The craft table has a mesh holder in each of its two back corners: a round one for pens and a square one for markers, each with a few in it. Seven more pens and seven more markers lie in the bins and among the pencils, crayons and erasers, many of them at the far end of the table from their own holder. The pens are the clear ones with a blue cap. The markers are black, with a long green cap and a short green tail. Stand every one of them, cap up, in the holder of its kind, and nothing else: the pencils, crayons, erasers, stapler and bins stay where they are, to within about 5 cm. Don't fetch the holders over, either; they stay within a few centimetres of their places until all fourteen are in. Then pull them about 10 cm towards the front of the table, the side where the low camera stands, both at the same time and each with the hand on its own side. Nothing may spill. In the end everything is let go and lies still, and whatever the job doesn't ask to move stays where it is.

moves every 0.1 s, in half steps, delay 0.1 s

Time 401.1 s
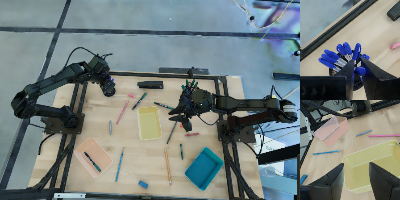C564 R525708328413548490506530595028 L442719386528586542573510432008

L504530496502500504494
L504530498502498506494
L502520498
L502516500
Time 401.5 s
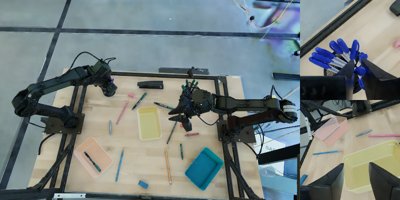C564 R525708328413548490506530595028 L443725386525586544573513433008

L502518498502500502494
L500514498
L500512500
L498514500
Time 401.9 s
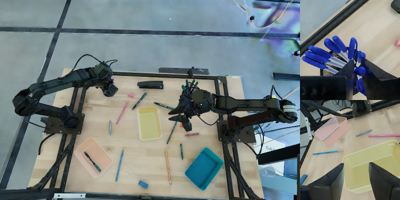C564 R525708328413548490506530595028 L443727385524586545573515433008

L500510500
L500506500
L500502500500500500514
L500502500500500500511
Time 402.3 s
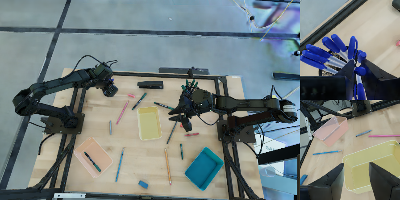C564 R525708328413548490506530595028 L443728386524586545573515433008

L500502500500500500508
L500500500
L498494500
L500488500
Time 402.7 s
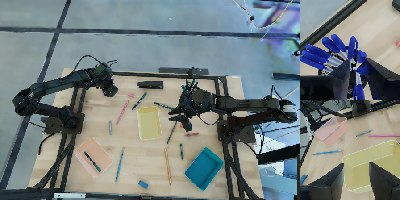C564 R525708328413548490506530595028 L443728386524586545573515433018

L500484500
L500486500
L500488500
L500490500
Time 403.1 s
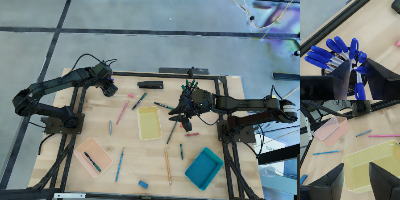C564 R525708328413548490506530595028 L443726386524586545573515433018

L500490500
L502492500
L500492500
L500490502
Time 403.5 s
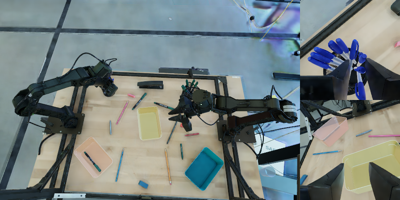C564 R525708328413548490506530595028 L443724386524586545573515433018

L500494500
L502494500500500500509
L500494500500500500509
L500492500500500500506
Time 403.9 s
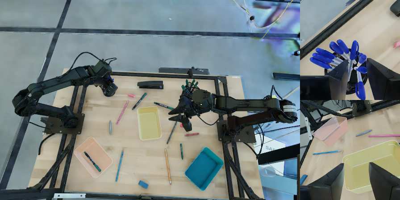C564 R525708328413548490506530595028 L443723386524586545573515433026

L500492500
L500492500
L500492500
L500492500
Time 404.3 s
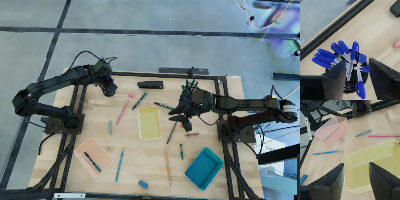C564 R525708328413548490506530595028 L443721386524586545573515433027

L502494500
hold
hold
hold
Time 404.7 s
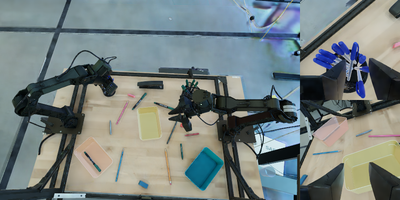C564 R525708328413548490506530595028 L443721386524586545573515433027

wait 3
L506498500500504502500
L528496501498514504500
L558494497494528506500
L586494494492540506500
L610498489490550508500
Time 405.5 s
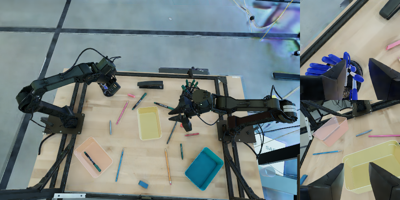C564 R525708328413548490506530595028 L451720385527588540564515424027

L627504482488560509500
L639514473488566509500
L642524463488568507500
L642534457490568502500
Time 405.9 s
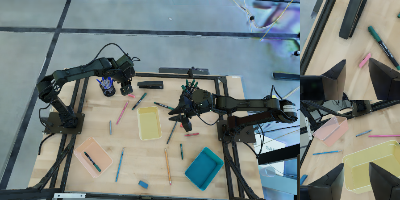C564 R525708328413548490506530595028 L476722381534592519527510404027

L634544449490568502500
L619548442490562500500
L601548443492556498500
L582544448494546498500
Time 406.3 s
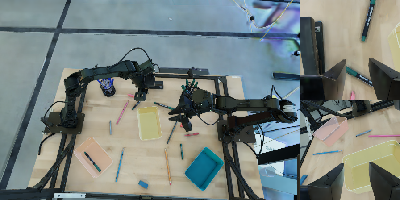C564 R525708328413548490506530595028 L500731371536593496482502402027

L558536461494534498500
L533524476496520498500
L514508491498508498500
hold
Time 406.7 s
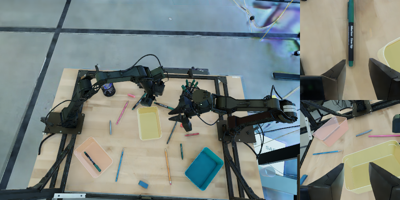C564 R525708328413548490506530595028 L510738364535592484462499407027

hold
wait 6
L502510500500500502500
L506522500500500506500
L506526502500500506500
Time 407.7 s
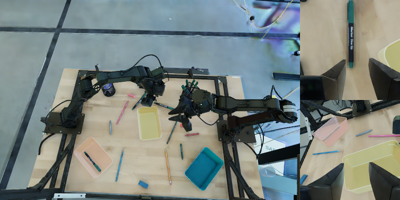C564 R525708328413548490506530595028 L511739364535592484462498408027

L506524502502500506500
L504526502502500506500
L506526502500500508500
L504528502500498508500
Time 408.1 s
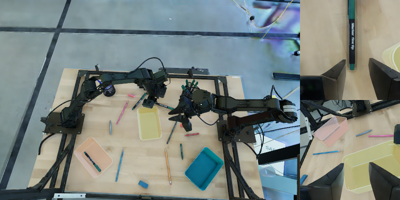C564 R525708328413548490506530595028 L512744364530594485462497408027

L506524502500500506500
L504526502500500506500
L506526502500500506500
L506526502500500506500
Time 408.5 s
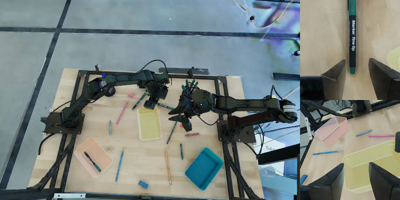C564 R525708328413548490506530595028 L513749364526595485462496408027

L506526502500500508500
L504526502500500508500
L504526502500500506500
L504520502502498504500
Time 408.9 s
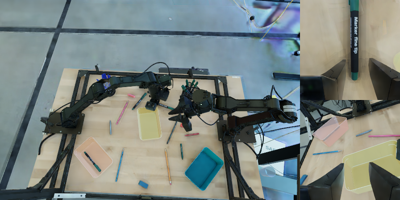C564 R525708328413548490506530595028 L514754364521597485462494408027

L502516500500498504500
L502512502500500504500
L504512502
L502508502
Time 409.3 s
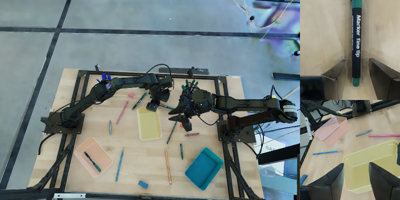C564 R525708328413548490506530595028 L514758364519597485463493408027

hold
L500500500502500502474
L500498500500500502474
L500500502500500500486
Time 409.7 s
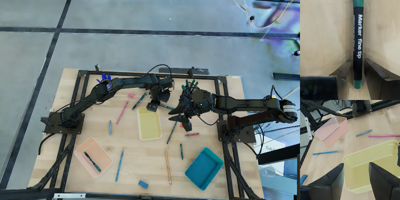C564 R525708328413548490506530595028 L514758365518597485462493408012

L500502500500500500491
L500486500502500498491
L500476502502500496491
L500470500502500494491
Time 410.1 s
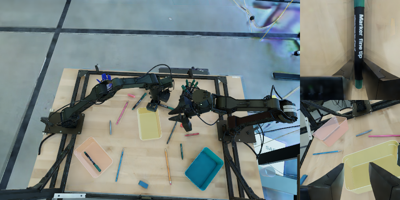C564 R525708328413548490506530595028 L514757365519597486462494408010

L500470500502500494491
L500470498502500494491
L502470498502500494491
L500472498500500494491
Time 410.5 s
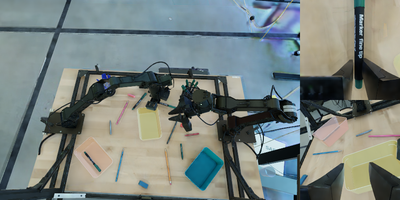C564 R525708328413548490506530595028 L515751365523596487462497407010

L500470500500500494491
L500472500502500494491
L500470500502500494491
L500472500502500494491
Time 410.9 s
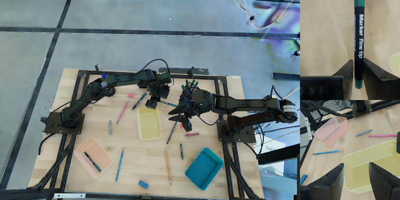C564 R525708328413548490506530595028 L515745365527595488462499407010

L500470500
L500470500502500496491
L500468500502500494491
L496472498
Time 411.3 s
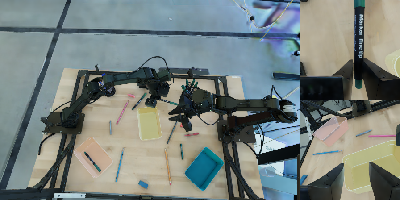C564 R525708328413548490506530595028 L515740365531595489462501407010

L490474498
L488474497
L488472497
L494482496
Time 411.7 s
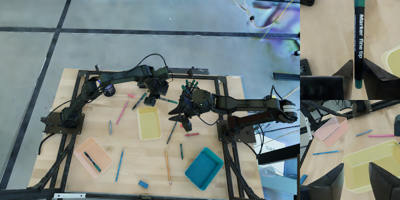C564 R525708328413548490506530595028 L513734365532594489462502407010

L498494498
hold
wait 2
L502494496500498496491
L500490496500496492491
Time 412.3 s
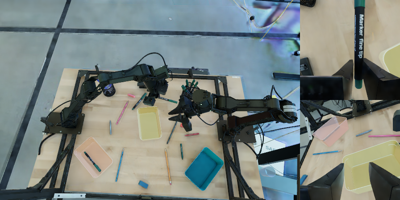C564 R525708328413548490506530595028 L513733364532594489462502407010

L500486490499494488491
L497480488499492486491
L495478484499492484491
L491476482497492480491
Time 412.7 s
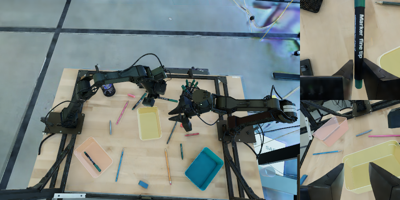C564 R525708328413548490506530595028 L513730363540591491467505406010

L487476479497490478491
L483474477497490476491
L477472475497490474491
L471476473495490474491
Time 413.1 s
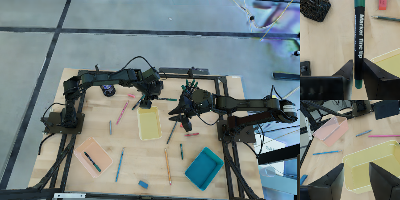C564 R525708328413548490506530595028 L510724358555583493474508404010

L465478472493490474491
L460480470491490472491
L456482468491492472491
L453488470493492472491
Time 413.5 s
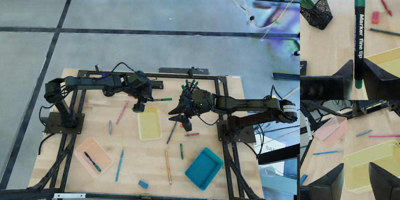C564 R525708328413548490506530595028 L503720353570571494483508402010

L451490470491494474491
L449492470491494474491
L451496474491494476491
L453500476491496478491
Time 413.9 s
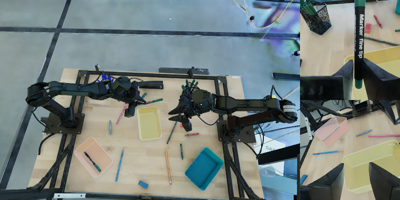C564 R525708328413548490506530595028 L494718347582557494489505401010

L457502478493498482491
L461502482493498484491
L469502483493498486491
L477502489496498490492
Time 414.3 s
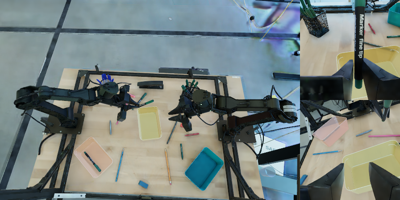C564 R525708328413548490506530595028 L486718343589546493492501400010

L486500493
L494500498
hold
hold
